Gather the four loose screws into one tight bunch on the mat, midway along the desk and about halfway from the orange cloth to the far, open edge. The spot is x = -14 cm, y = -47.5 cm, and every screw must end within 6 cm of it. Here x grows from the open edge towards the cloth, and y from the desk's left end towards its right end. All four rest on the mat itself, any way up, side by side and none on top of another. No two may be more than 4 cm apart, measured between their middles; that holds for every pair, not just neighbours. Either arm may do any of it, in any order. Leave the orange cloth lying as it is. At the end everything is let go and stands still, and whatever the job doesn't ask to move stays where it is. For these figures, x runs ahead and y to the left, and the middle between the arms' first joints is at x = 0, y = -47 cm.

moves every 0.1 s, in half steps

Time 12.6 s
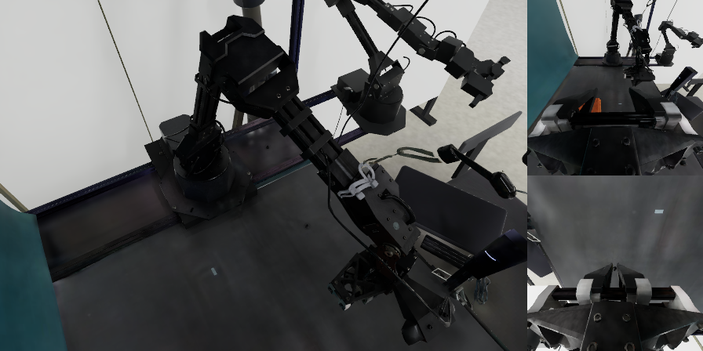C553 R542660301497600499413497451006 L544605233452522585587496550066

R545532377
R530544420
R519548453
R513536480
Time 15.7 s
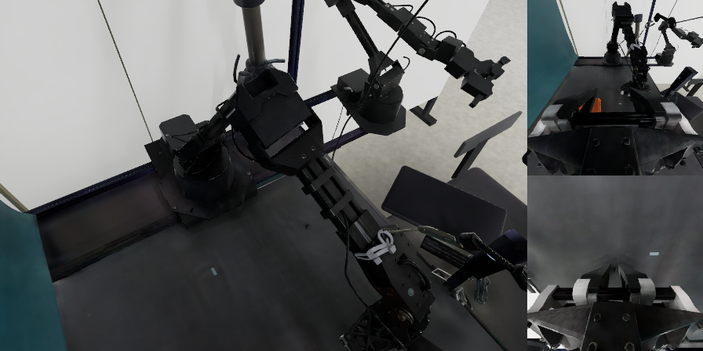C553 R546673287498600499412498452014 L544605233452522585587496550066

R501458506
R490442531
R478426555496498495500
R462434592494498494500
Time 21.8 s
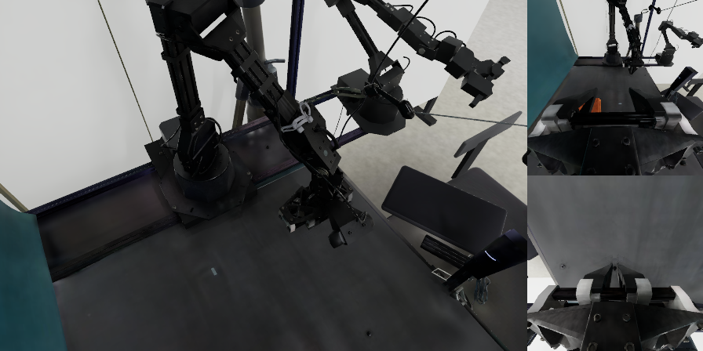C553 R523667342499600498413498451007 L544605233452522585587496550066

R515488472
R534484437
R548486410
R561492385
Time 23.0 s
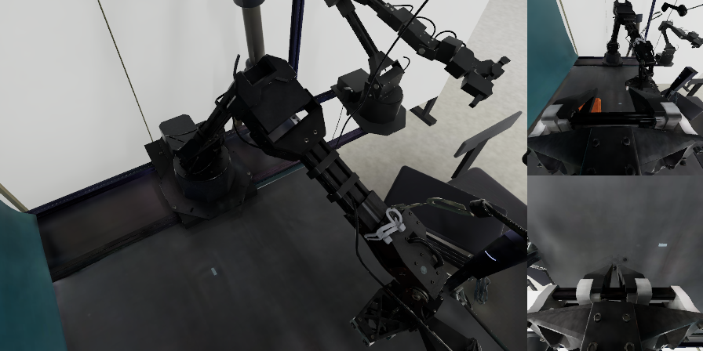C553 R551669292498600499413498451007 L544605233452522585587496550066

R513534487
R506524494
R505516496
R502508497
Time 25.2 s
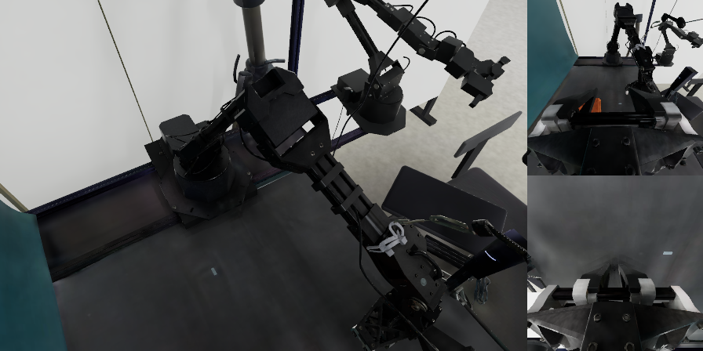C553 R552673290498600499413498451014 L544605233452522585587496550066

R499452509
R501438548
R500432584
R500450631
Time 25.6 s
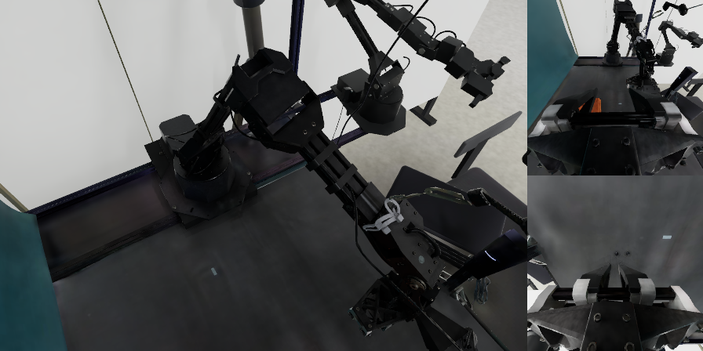C553 R550666299498600499412498452014 L544605233452522585587496550066

R502468658
R495484668498498499511
R491488668498498499512
R488492666498498499512
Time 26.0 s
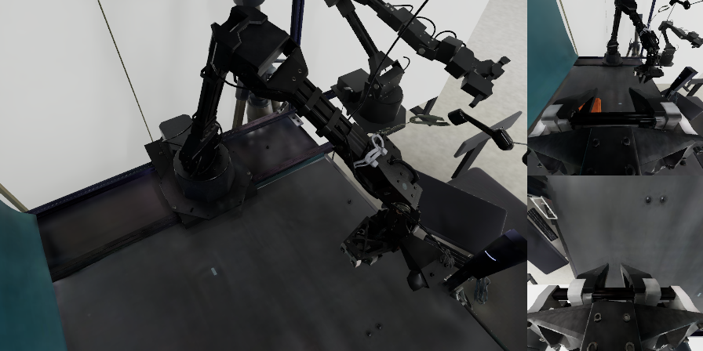C553 R550664323498600499412498452023 L544605233452522585587496550066

R486494665500498500506
R486500653
R485506643
R488510608
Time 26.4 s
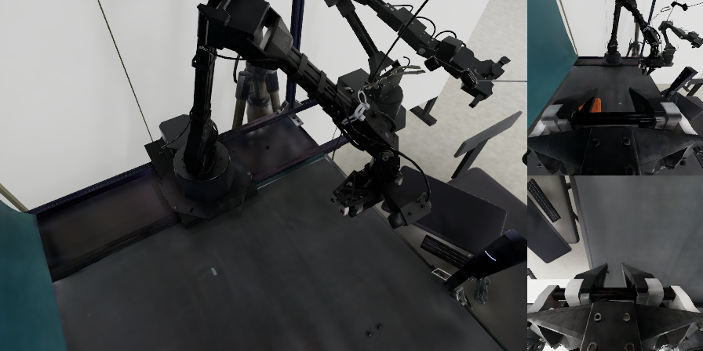C553 R549665353498600498413498451028 L544605233452522585587496550066

R488512577
R492506540
R494502517
R495500509
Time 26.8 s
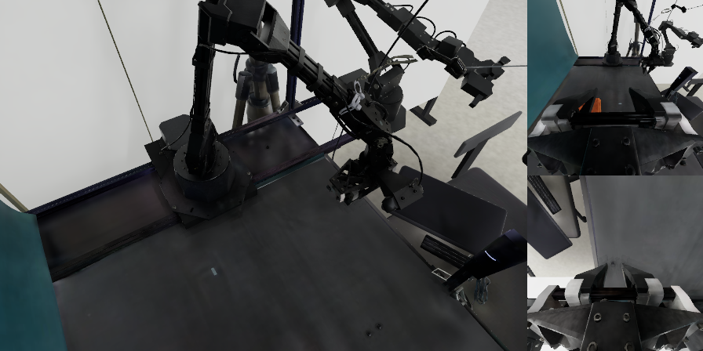C553 R549666359499600498413498451028 L544605233452522585587496550066

R494500506
R494498506
R494498506
R495500504
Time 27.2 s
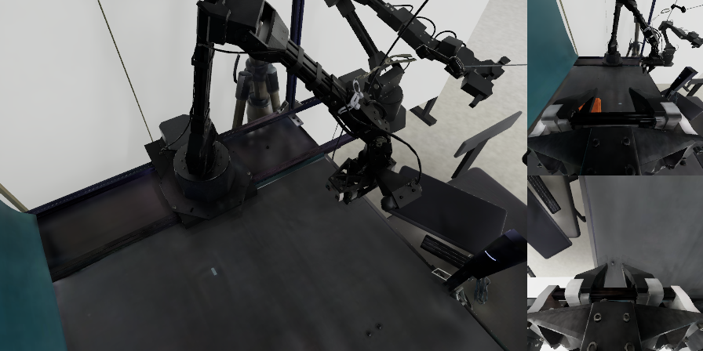C553 R548666360499600498413498451028 L544605233452522585587496550066

hold
hold
hold
R501512503
R503526502
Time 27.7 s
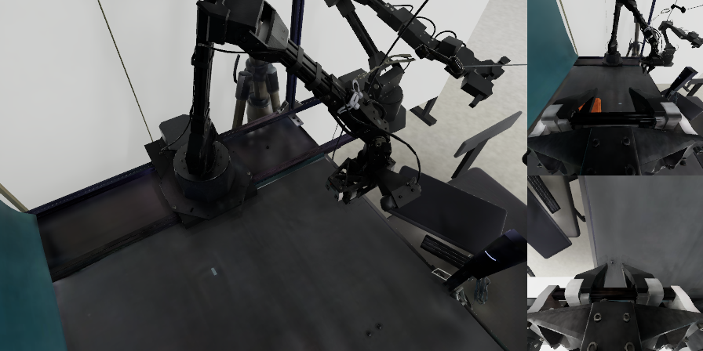C553 R548666360499600498413498451028 L544605233452522585587496550066

R505534503
R501538503
R501532503
R499528502
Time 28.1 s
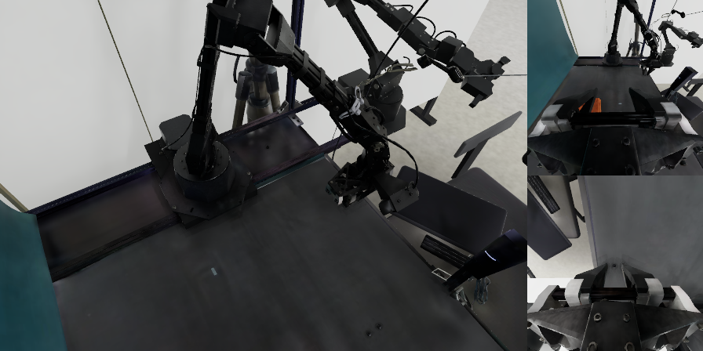C553 R549670360499600498413499451028 L544605233452522585587496550066

R499520502500500500493
R497514501500500500493
R497510501499500502495
R498508499
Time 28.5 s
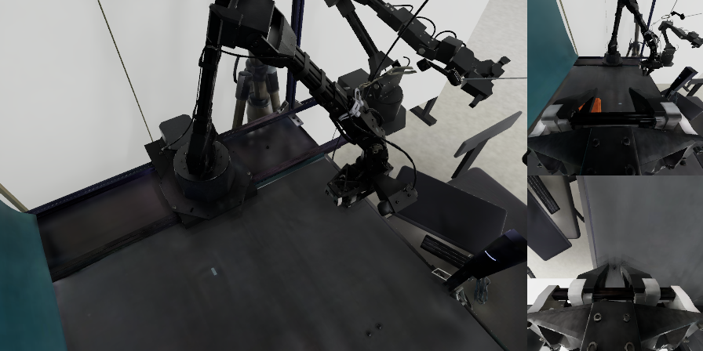C553 R549672360500600498413499451023 L544605233452522585587496550066

R498508499
R498508499
R500506500502500501477
R501504498500500500477
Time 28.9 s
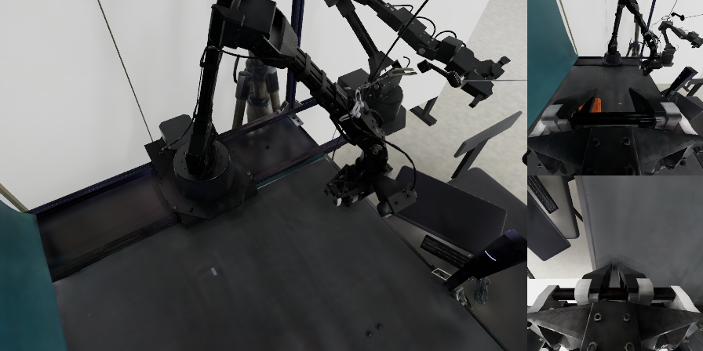C553 R549672361499600498413498451008 L544605233452522585587496550066

R501502498500500500490
R501502498500500500495
R501502498500500500495
R501502498500500500495
R501492498
R498484499
R501468491
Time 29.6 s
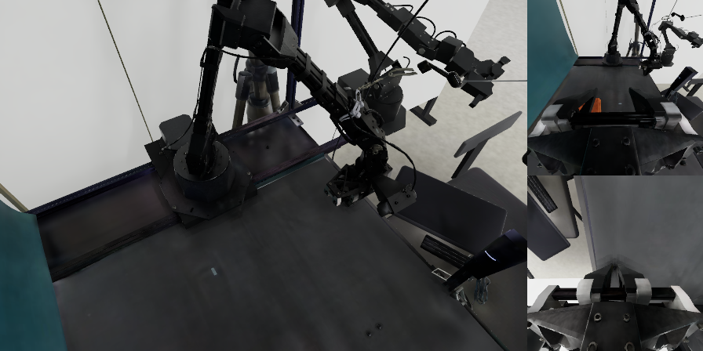C553 R548672361498600498413497451006 L544605233452522585587496550066

R504454482
R509458485
R509472489
R509482494
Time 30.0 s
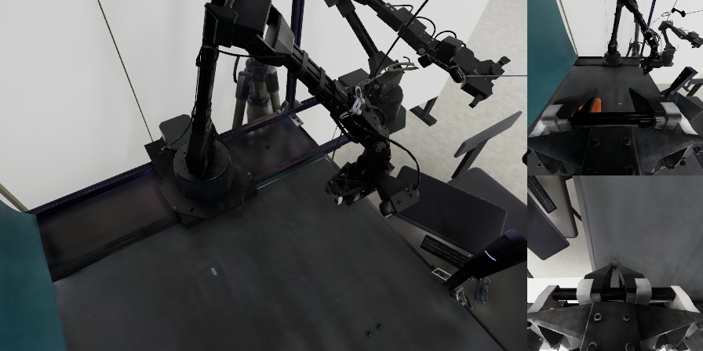C553 R548669359497600498413496451006 L544605233452522585587496550066

R508482495
R508484495
R509482496
R508488495
R504492498
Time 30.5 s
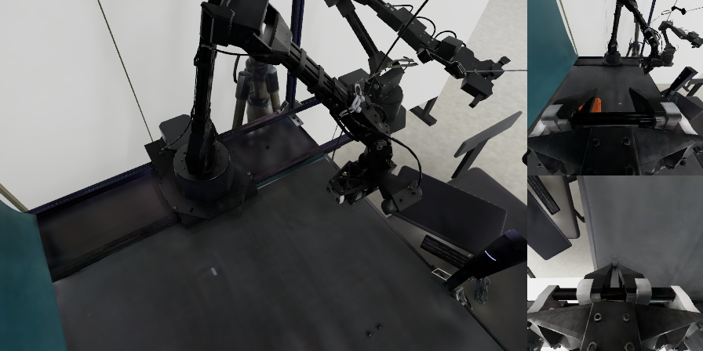C553 R548667359498600498413498451006 L544605233452522585587496550066

R503496499
hold
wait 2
R500494484
R499488467
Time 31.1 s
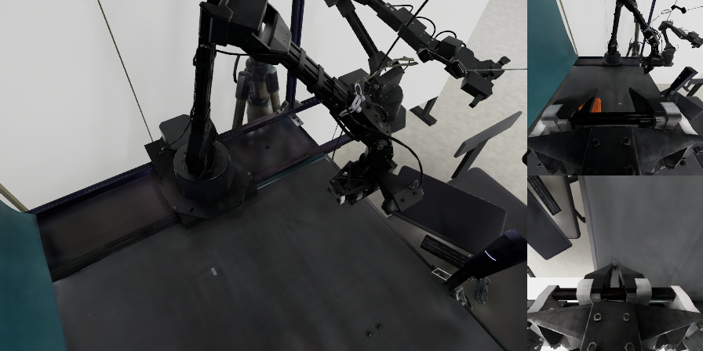C553 R549667358499600498413498451006 L544605233452522585587496550066

R501482426
R502480393
R502486363
R499498349
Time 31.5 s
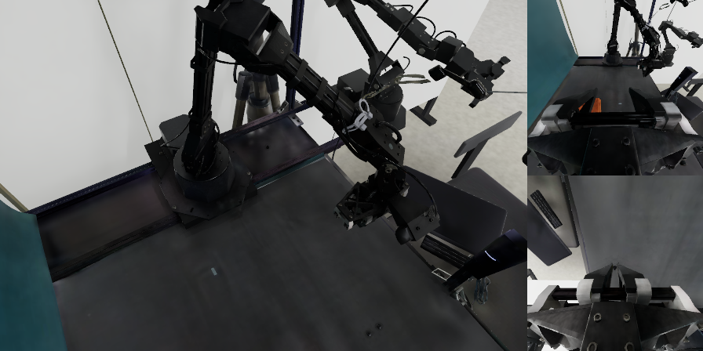C553 R549662338500600498413499450006 L544605233452522585587496550066

R497506344
R497510344
R500508343
R502510344
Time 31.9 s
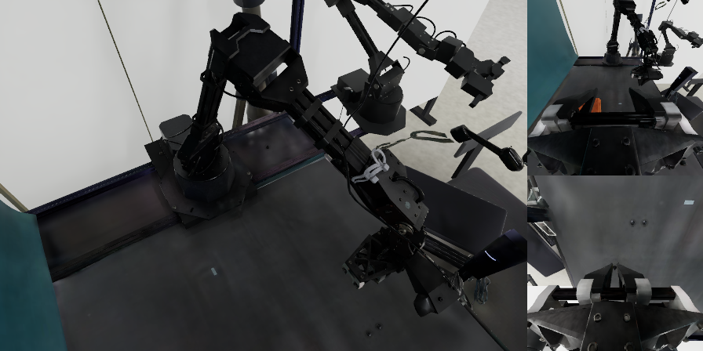C553 R549662310500600498413499451006 L544605233452522585587496550066

R502516351
R501520357
R501534395
R503546427
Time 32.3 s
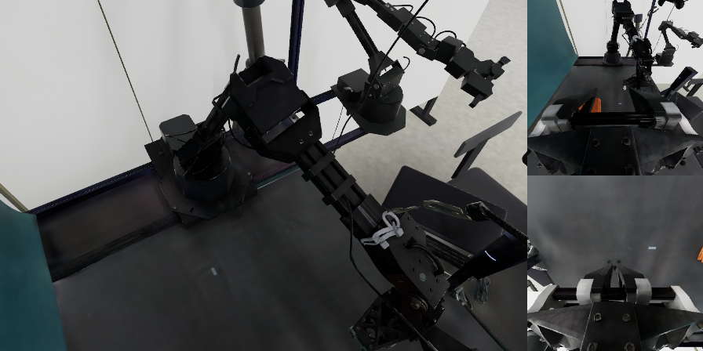C553 R549666286499600498412498452006 L544605233452522585587496550066

R503546464
R506542487
R506532499
R504524500
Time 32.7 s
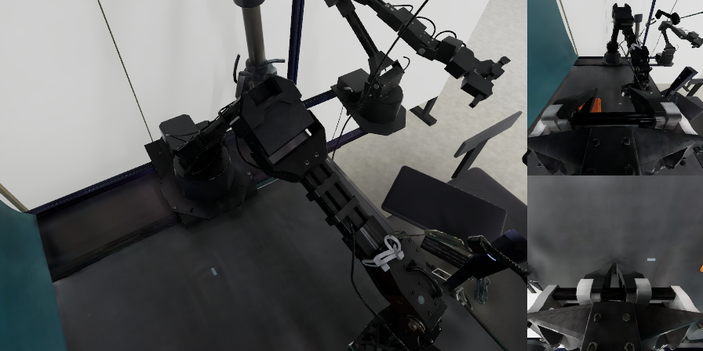C553 R549672283499600498412498452006 L544605233452522585587496550066

R503514502
R503510502
R502510504
R502508504
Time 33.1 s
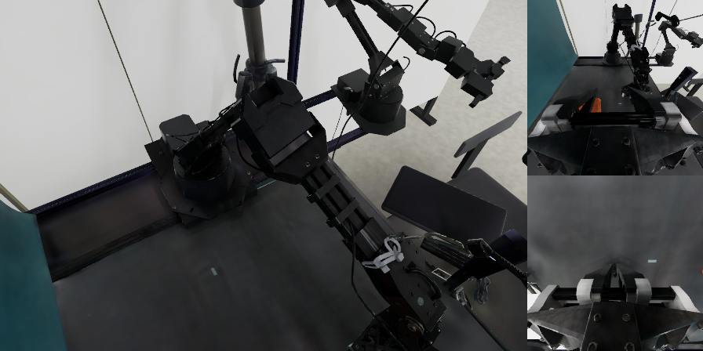C553 R549672283499600498412498452006 L544605233452522585587496550066

R502506504
R502506504
R501506503
R501504503
R501504503
R501504503
R501504503
R501504503
R501504503
R501504503
hold
R501504503
R501504503502500501514
R501504503502500501508
hold
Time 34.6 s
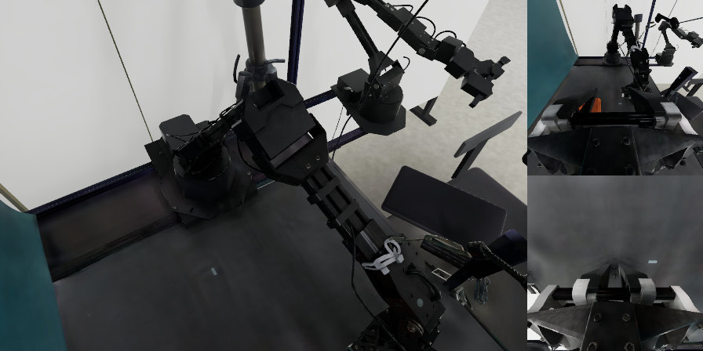C553 R549673283499600498412498452014 L544605233452522585587496550066

hold
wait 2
R502492501
R502484501
R502466501
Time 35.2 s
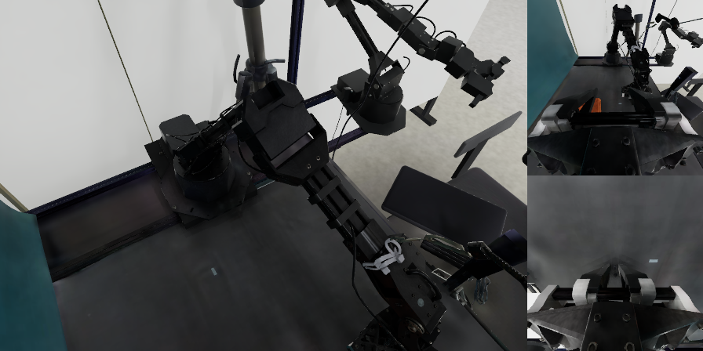C553 R549673284498600499412498452014 L544605233452522585587496550066

R501448498
R492422521
R486402543494500494500
R471416590493500496500
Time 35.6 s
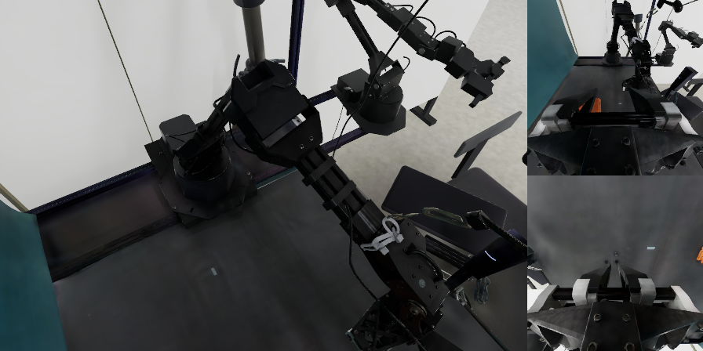C553 R547664290498600500413498451014 L544605233452522585587496550066

R457444624
R449468645
R447480648
R442486648
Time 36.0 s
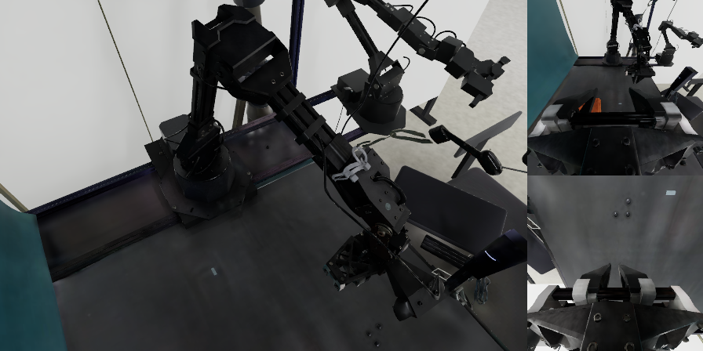C553 R539660315498600499413498451014 L544605233452522585587496550066

R441490647
R442492648498500499507
R442496648498500499507
R440498648500500500509
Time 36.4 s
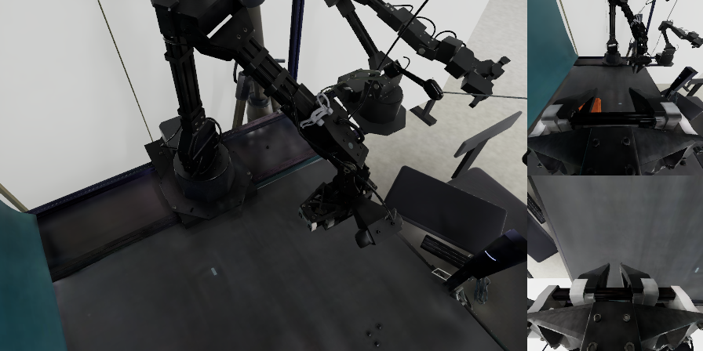C553 R530658342499600498412498452020 L544605233452522585587496550066

R440500648500498500506
R438502647500498500508
R440504648500498500506
R437504649
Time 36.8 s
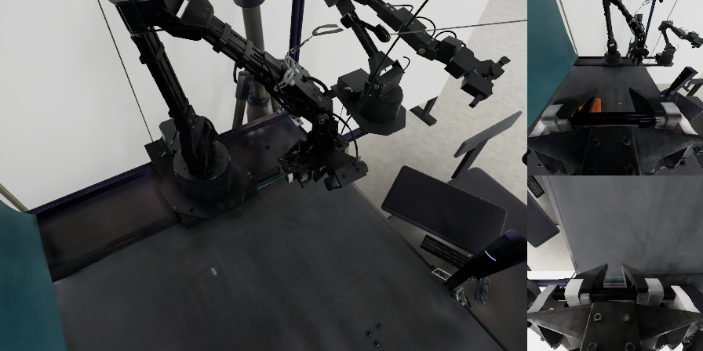C553 R521658369500600498412499452029 L544605233452522585587496550066

R436504646
R424506639
R416506634
R409522606
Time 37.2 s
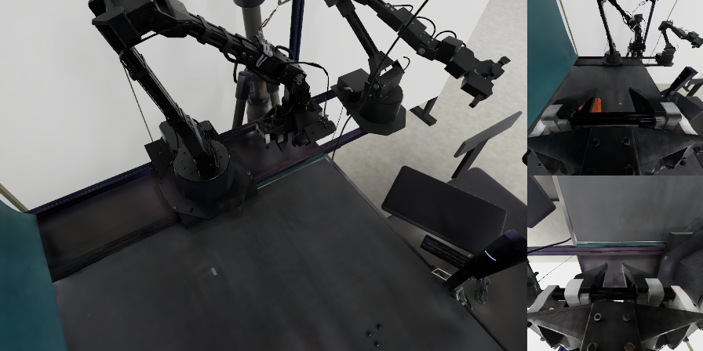C553 R512657392501600500412500453029 L544605233452522585587496550066

R408538582498496503500
R432546545
R454550521
R477536500495502504500
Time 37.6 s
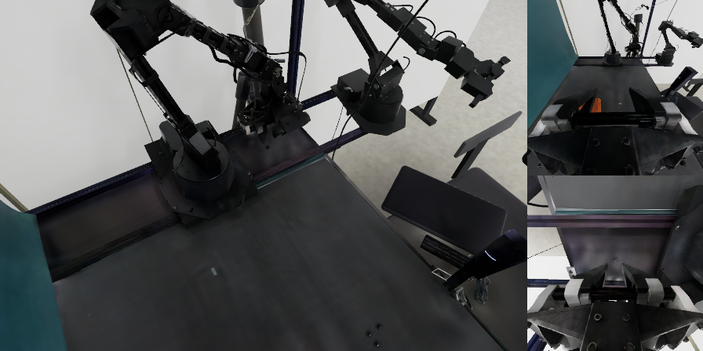C553 R500663405501600501413501451029 L544605233452522585587496550066

R487522494495502504500
R492514490495502504500
R492512490
R492510490
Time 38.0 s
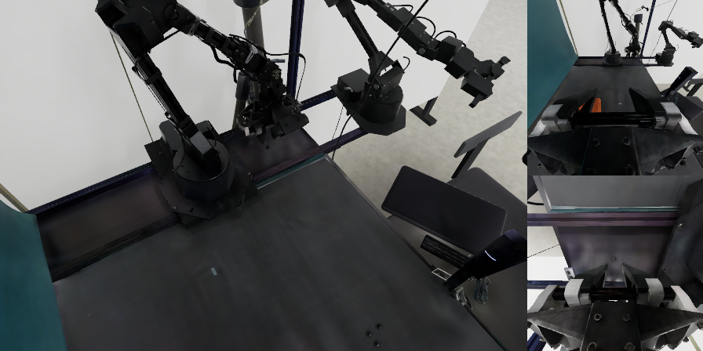C553 R499665405500600500413500451029 L544605233452522585587496550066

R493510489
R495506492
R496504495
R498502496
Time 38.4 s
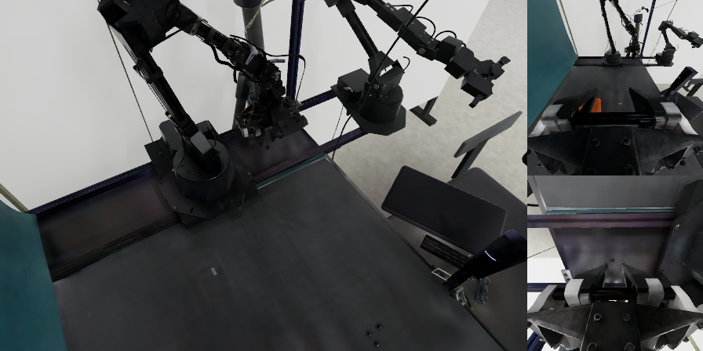C553 R499666404499600499412499452029 L544605233452522585587496550066

hold
hold
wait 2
R503512499
R506526501
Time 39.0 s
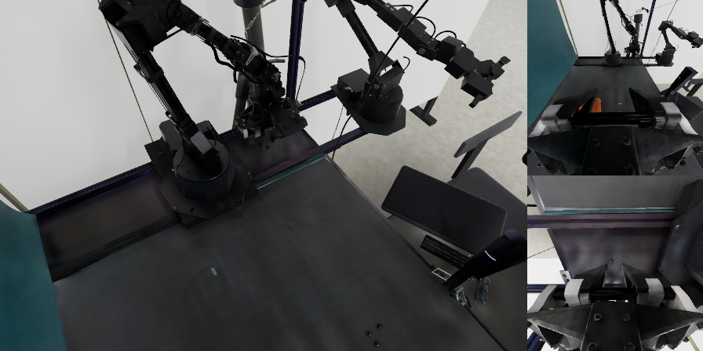C553 R499667404499600498413498452029 L544605233452522585587496550066

R508532502
R507532500
R506524499
R506518499
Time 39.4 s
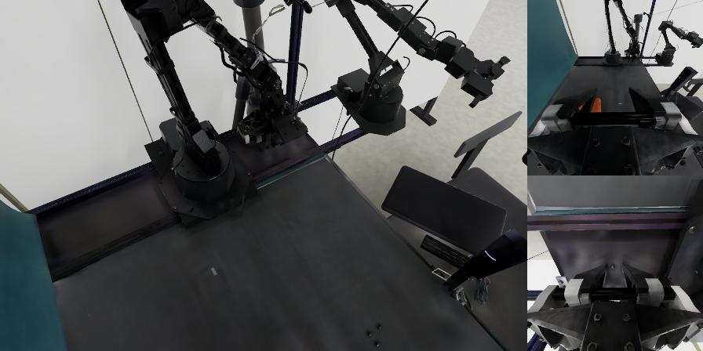C553 R499672405499600498412498452029 L544605233452522585587496550066

R503510499500498500492
R503504499500498500492
R501502498500500500495
hold
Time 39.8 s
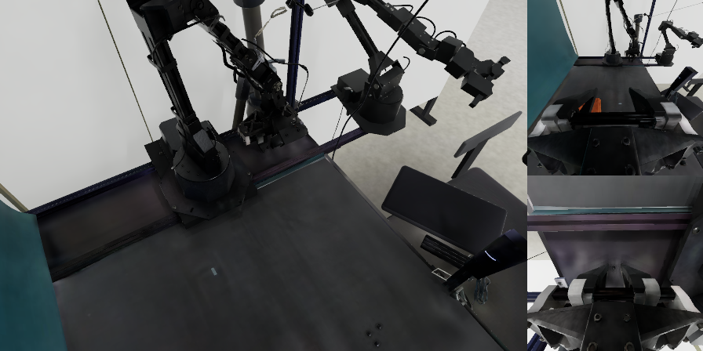C553 R499673405499600498412498452022 L544605233452522585587496550066

hold
hold
R503500499500500500478
R501500498500498500478
R500500500500500500490
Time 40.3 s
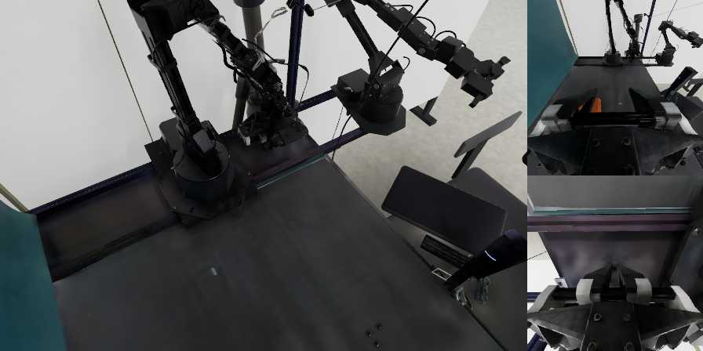C553 R500673404499600498413498451007 L544605233452522585587496550066

R500500500500500500494
R502498501501500498494
R500500500500500500494
R500490500
R500480500
R501458503
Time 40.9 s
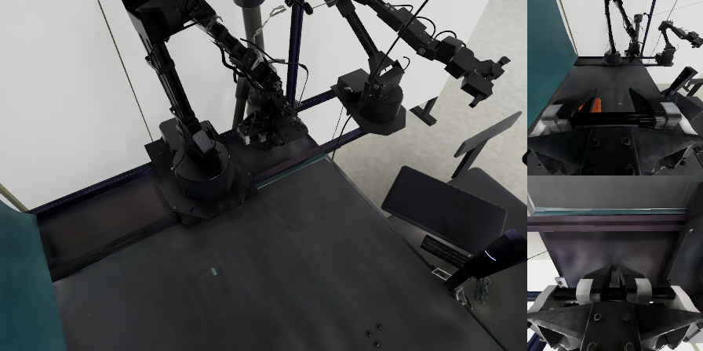C553 R499671404498600498413498451007 L544605233452522585587496550066

R502440504
R506452506
R506474506
R507490507
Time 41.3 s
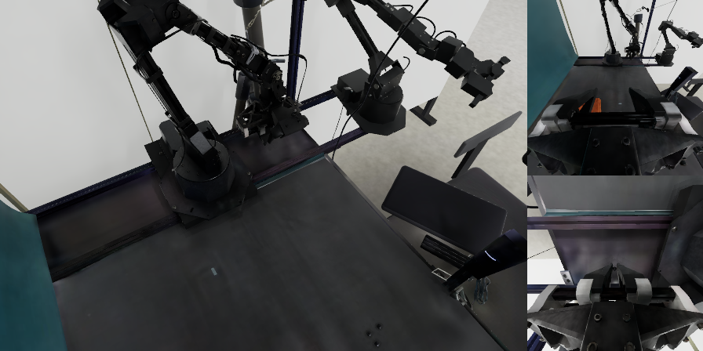C553 R499665404498600497413497451007 L544605233452522585587496550066

R507494507
R507494507
R506494506
R506494506
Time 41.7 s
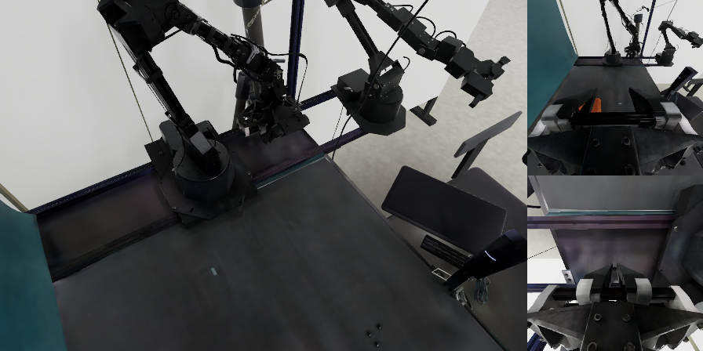C553 R499665404499600498413498451007 L544605233452522585587496550066

R502496504
hold
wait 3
R509488494
R516474486
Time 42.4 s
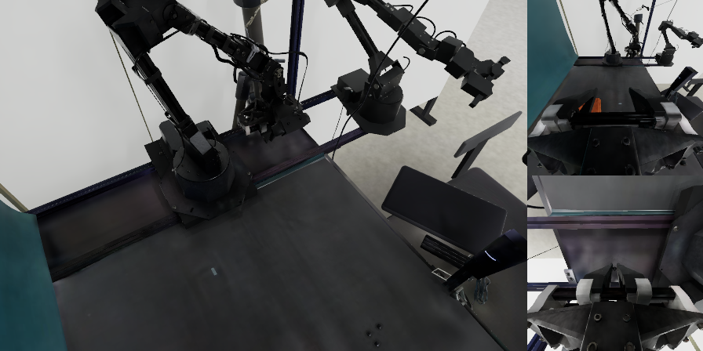C553 R500663404499600498413498452007 L544605233452522585587496550066

R542468462
R564468441
R576480406
R577490383
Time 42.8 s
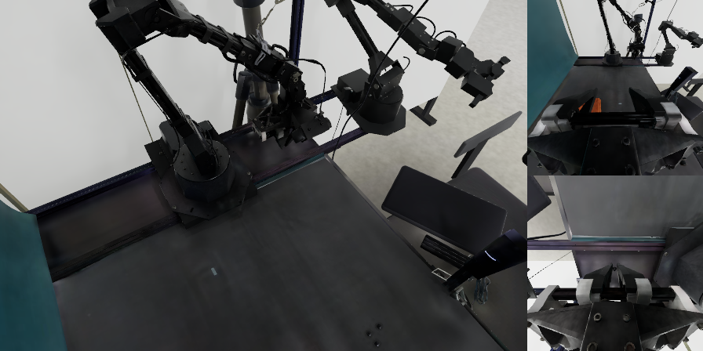C553 R511658392499600498413498450007 L544605233452522585587496550066

R570498367
R563500363
R558502360
R557502361
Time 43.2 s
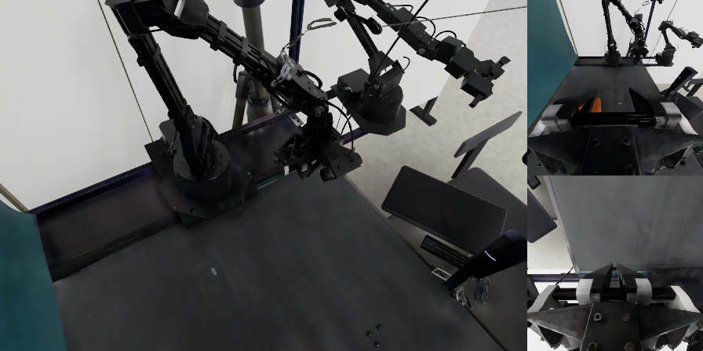C553 R522658367499600498413498451007 L544605233452522585587496550066

R558502360
R558500360
R559500358
R559500358
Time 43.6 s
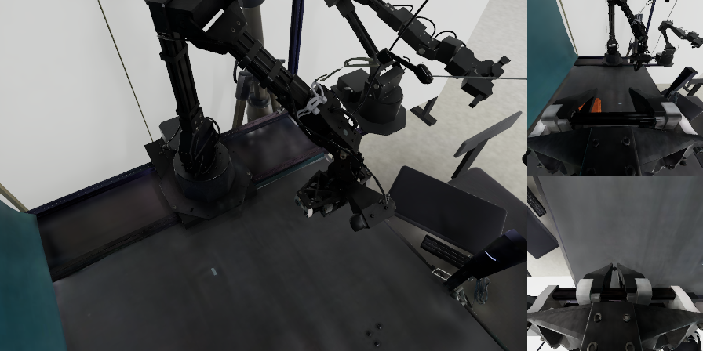C553 R531659342498600498413497451007 L544605233452522585587496550066

R559500358
R559498358
R559496358
R560496356
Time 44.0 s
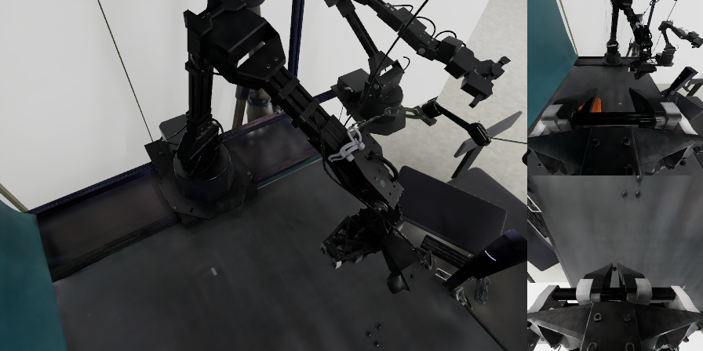C553 R541659318498600499413497452007 L544605233452522585587496550066

R560496356
R558498355
R554514369
R548532384
